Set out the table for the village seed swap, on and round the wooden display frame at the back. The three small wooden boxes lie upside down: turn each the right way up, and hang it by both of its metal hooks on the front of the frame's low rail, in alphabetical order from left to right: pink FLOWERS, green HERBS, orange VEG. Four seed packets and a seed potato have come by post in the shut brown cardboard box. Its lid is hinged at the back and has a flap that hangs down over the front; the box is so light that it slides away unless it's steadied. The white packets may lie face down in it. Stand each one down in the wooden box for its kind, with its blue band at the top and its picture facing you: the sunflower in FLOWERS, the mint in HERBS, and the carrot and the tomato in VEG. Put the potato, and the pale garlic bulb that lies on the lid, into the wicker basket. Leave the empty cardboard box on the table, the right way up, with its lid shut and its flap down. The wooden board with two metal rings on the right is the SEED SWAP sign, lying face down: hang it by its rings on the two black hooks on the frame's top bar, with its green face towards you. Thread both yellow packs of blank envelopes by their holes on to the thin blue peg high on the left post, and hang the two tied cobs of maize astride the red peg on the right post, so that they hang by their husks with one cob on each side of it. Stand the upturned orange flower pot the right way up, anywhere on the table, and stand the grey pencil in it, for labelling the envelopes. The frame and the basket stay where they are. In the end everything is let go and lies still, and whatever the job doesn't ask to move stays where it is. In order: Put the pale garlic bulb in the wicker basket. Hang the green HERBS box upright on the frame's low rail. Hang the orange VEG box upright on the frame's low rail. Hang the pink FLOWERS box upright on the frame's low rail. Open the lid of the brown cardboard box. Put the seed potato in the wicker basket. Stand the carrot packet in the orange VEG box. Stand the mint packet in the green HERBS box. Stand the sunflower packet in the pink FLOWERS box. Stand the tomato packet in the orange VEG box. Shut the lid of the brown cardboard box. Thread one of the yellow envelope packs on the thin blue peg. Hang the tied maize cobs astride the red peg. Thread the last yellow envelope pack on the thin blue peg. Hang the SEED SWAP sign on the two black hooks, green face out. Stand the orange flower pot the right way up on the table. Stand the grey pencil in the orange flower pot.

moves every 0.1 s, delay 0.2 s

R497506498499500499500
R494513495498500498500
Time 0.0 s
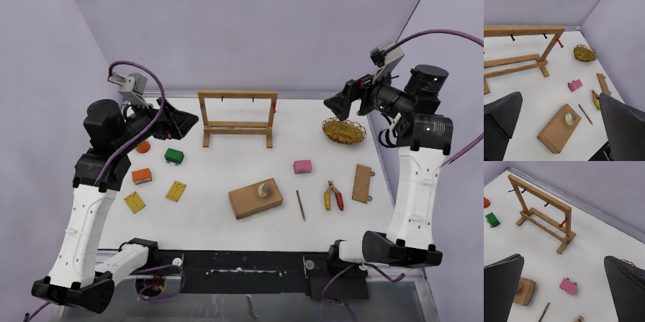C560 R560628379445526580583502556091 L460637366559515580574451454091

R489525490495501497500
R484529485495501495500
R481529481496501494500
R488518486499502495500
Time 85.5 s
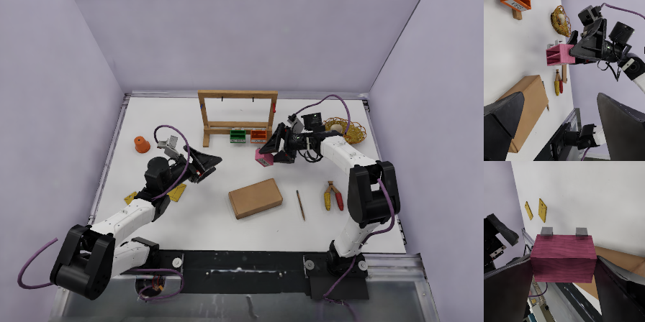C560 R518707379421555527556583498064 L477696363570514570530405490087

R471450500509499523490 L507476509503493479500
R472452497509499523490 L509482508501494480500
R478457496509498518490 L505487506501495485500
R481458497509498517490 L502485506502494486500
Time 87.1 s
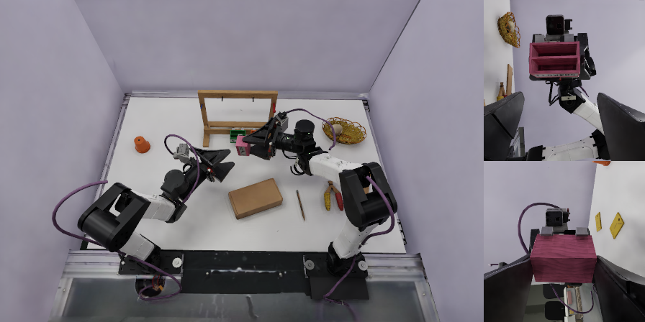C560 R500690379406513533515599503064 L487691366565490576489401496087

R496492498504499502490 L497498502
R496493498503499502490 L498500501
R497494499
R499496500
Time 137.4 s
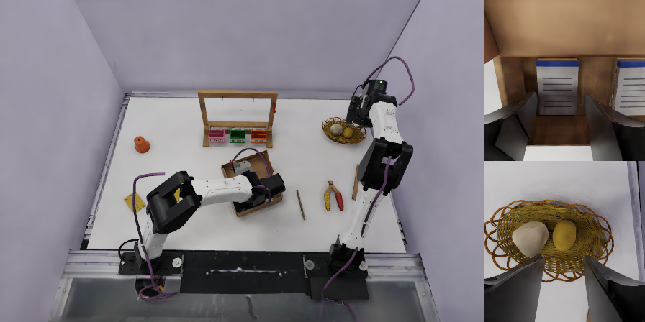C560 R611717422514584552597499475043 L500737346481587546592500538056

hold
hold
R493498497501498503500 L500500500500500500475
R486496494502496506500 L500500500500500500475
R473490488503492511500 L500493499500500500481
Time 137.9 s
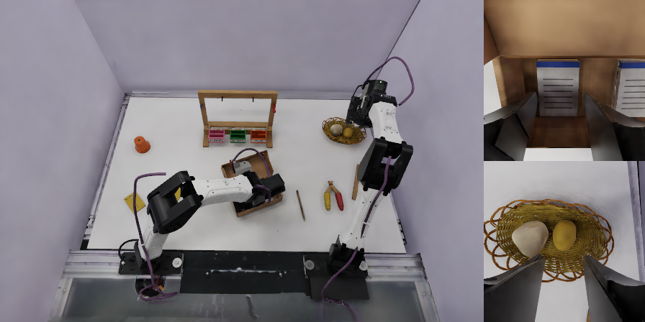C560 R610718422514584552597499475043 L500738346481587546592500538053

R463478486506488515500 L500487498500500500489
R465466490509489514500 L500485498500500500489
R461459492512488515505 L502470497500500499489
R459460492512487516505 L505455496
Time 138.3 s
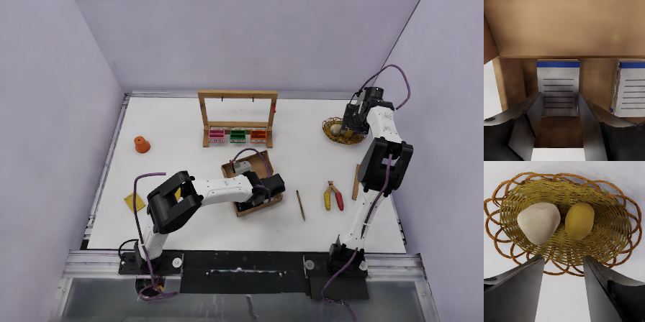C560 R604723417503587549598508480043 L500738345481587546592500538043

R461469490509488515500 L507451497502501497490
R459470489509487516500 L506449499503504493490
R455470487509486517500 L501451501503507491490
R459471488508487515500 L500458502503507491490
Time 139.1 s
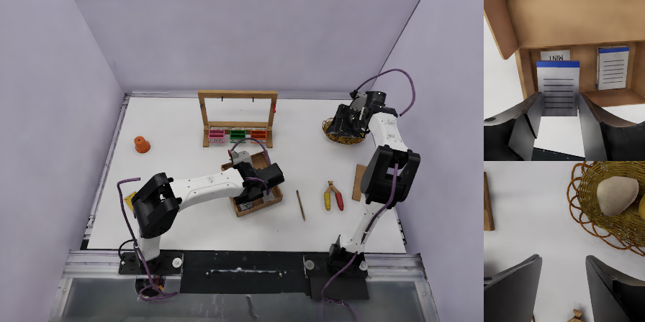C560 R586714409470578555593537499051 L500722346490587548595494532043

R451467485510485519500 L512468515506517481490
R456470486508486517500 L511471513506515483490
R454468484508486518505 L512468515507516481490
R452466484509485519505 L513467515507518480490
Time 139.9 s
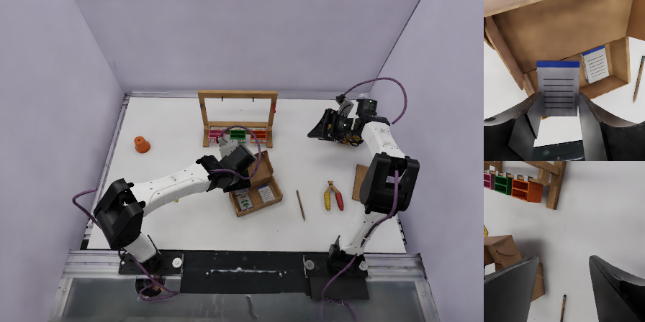C560 R564707401438560551577560523057 L496714353521585548595471510043

R455467481507486520505 L513465512508517480490
R454465480508485521505 L515462512509519479490
R460468481507487519500 L514465511508517480490
R457466480508486519500 L512464512509518479490
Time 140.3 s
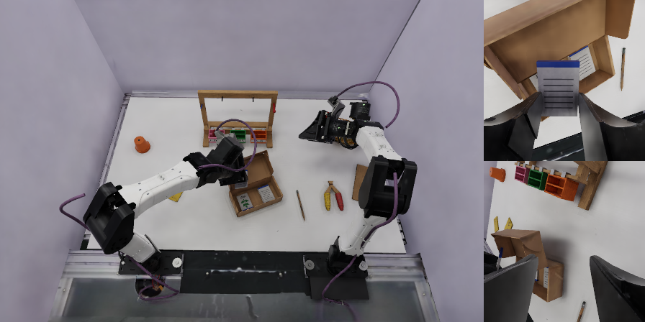C560 R554704397425548547564570532060 L496710356538581546591459498043

R456464479509485520500 L513462511510520478490
R461466480508486518500 L514464509510518480490
R459464479508485519505 L513462510511519479490
R459463479509485520505 L514461509511520478490
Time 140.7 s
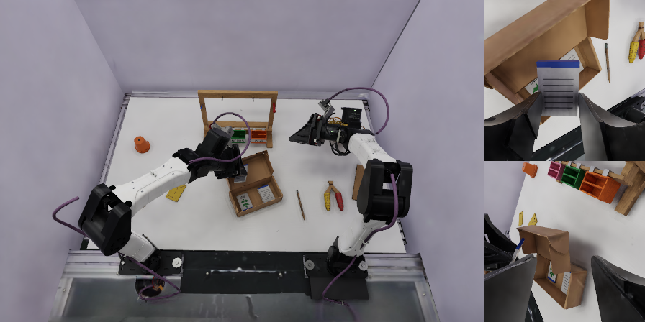C560 R542700392415533540549577540061 L496707361553574542584447487043

R464466480508486518500 L512464508511518480490
R462464478509485518500 L511465510511519479490
R461462479510485519500 L512468509511521479490
R467467481508487516500 L511471507509519481490
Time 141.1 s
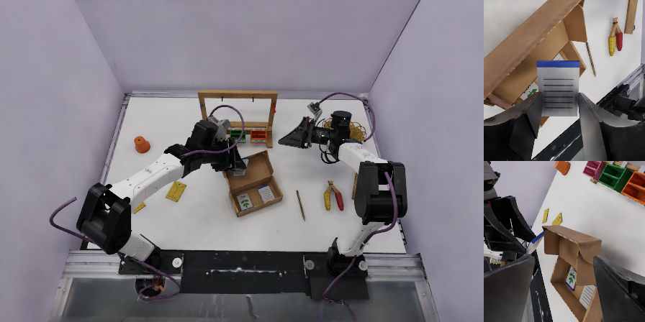C560 R531696387407517532532582547066 L496702364568564537573436476043

R466472480507486516500 L510473509509520480490
R469476482506488515500 L511471508510521480490
R475481484505490513500 L510470507511519481490
R481484486503492510500 L509467509512520479490
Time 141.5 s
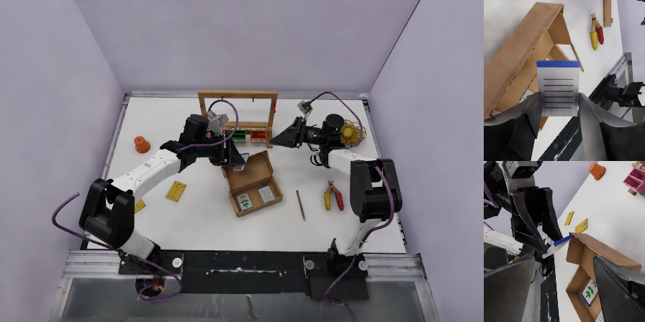C560 R521689383402500522513582556066 L496700367580552529560427467043

R487484489503494508500 L509461511513522477490
R493487493502497505500 L509463509513519480490
R494492495501498503500 L508463509513519481490
R496495497 L507463505513518481490
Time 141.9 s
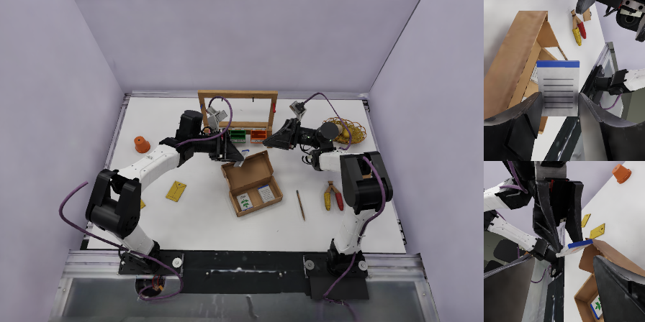C560 R516686379401491514501581559066 L496698371590540519544420460043

R496497498 L507463507513518481490
R496498499 L505468506511515485490
R496499499 L504470504510514486490
R496499499 L504469502510514487490
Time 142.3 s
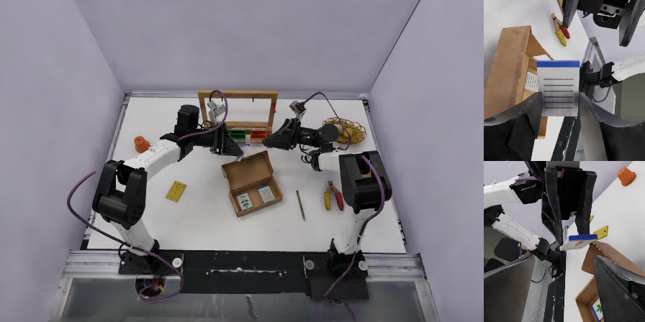C560 R515685379402489513499580561066 L497695374596527510528417452043

R498499500 L502470503510514486490
R499499501 L502472503509512487490
R500499502 L501474502508511489490
R500499502 L502475501508510491490
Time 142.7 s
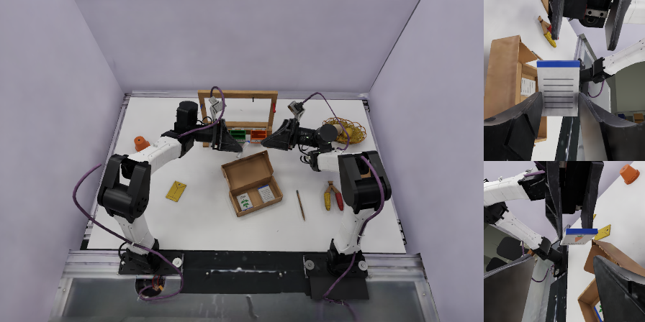C560 R514685378401489512498580560066 L497692376598517502516416448043

R500499502 L502476500508508493490
R500499502 L502479499507506494490
R500499502 L501481498506505495490
R500499502 L501483499506505496490
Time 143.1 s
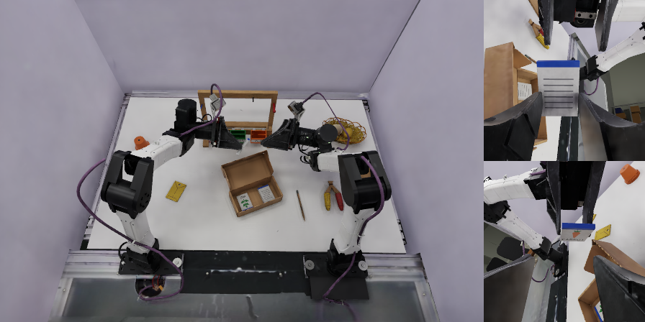C560 R514685378401489512498580560066 L497690377599512498509416446043

R500499502 L501486498505504497490
R500499502 L501488499505503497490
R500499502 L501491500503502498490
R500499502 L500495500
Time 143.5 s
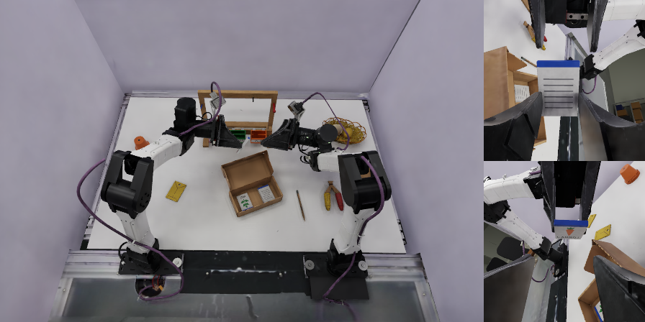C560 R514685378401489512498580560066 L498687376599509495505418443043

L500497500
hold
hold
hold
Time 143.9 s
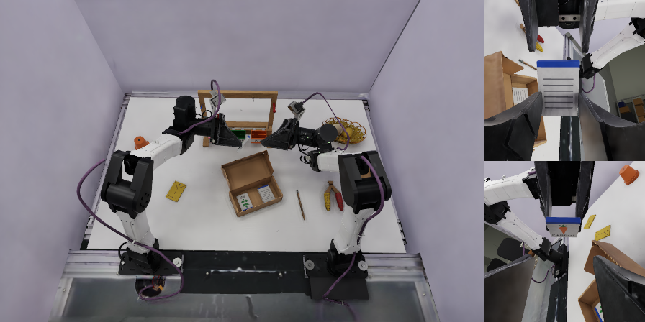C560 R514685378401489513498581559066 L498685376600507494502419441043

R495498501
R489498501
R483497501
R479496501
R478496502
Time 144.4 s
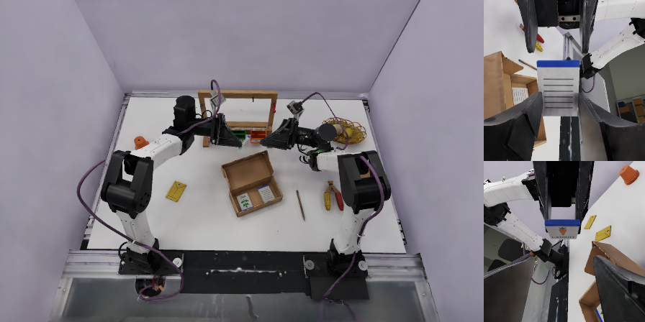C560 R513685378401489513498581558066 L498685376600507494502419441043

R480496503
R485496503
R488497503502500499500
R490497503
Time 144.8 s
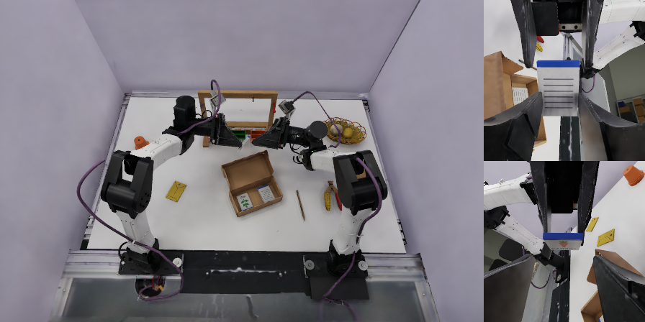C560 R506684378401489512498582558066 L498685376600508494502419441043

R490497502
R490498500
R491499500
R492499500
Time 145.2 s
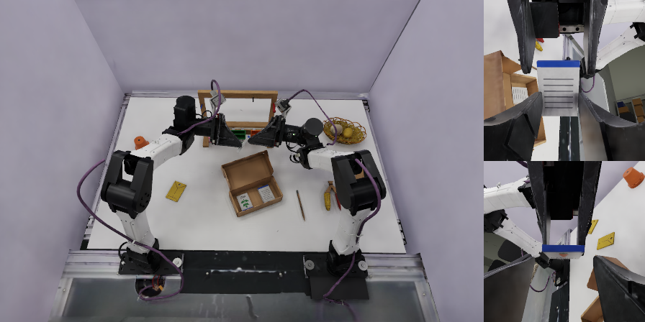C560 R503683379401489512498582558066 L498685376600508494503419442043

R493498501
R495498501
R497499500
hold
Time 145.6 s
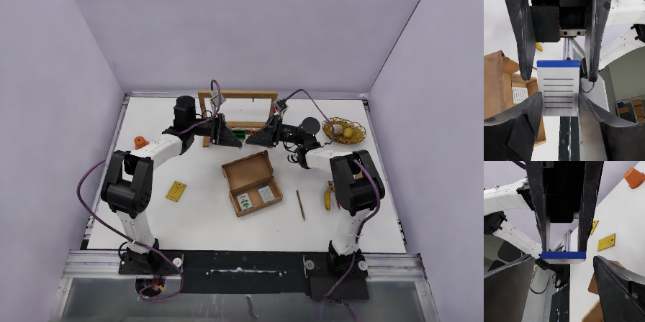C560 R501683379401490512499582558066 L498686376600508494503419442043

hold
hold
R499500499502499500464
R499500499502499500464
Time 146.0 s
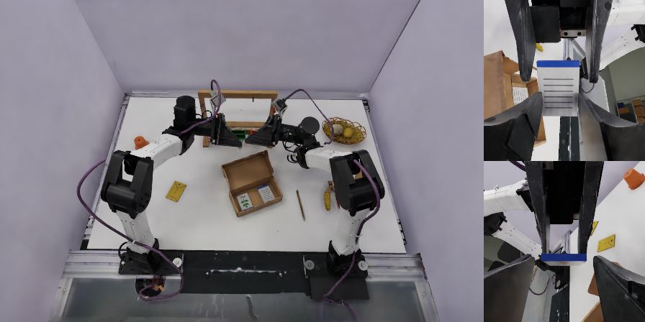C560 R500683379401490513499582558066 L498686376600508494503419442043

R499500499502499500475
R499500499501499500488
R500500499501500500488
R500500499501500500488
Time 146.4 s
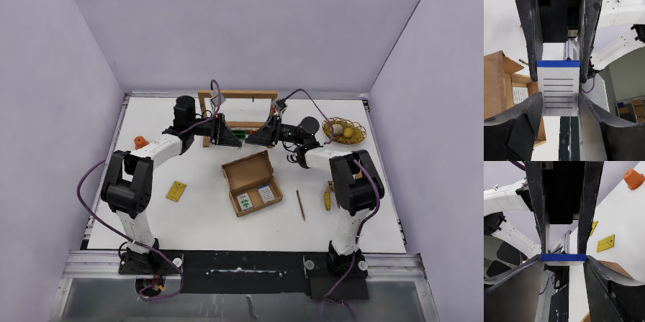C560 R500683380401490512499581558043 L498686376600508494503419442043

R500500499 L501500500501500500524
L500500500500500500524
L500500500500500500520
hold
R508500499 L492499500
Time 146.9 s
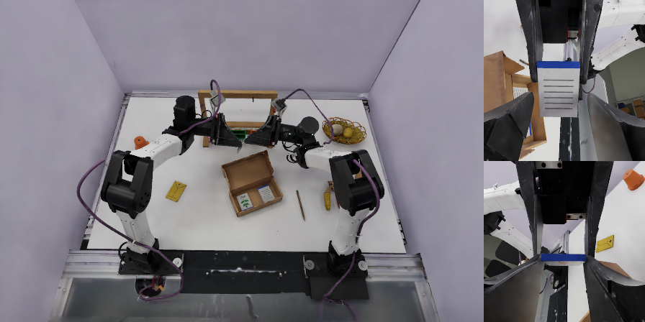C560 R500683379401490512499581559043 L498686377600508494503419442065

R515501499 L484499500
R517505503501505495490 L474501497500498502500
R518509507502510490490 L468501492500497504500
R517513512502515485490 L480505479498493510500
